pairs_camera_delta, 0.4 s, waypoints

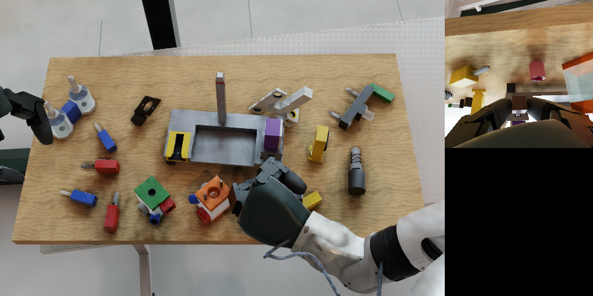R 67 51 729, 8 -35 93, -99 -9 5, 14, tips -25 68 122, -23 90 120, -53 37 50. L -239 10 629, 61 64 48, 38 -76 53, 51, tips 22 50 121, 24 109 118, 49 35 46. Camera 803, -3 -46 -89

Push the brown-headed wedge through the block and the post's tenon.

R: position x=+0 y=-9 z=+2 rotation rx=+0.1 ry=-0.2 rz=-0.1 grip=-14 index index_x=+0 index_y=+0 index_z=+0 | L: position x=+0 y=+0 z=+0 grip=+5 thumb thumb_x=+0 thumb_y=+0 thumb_z=+0 index index_x=+0 index_y=-1 index_z=+0
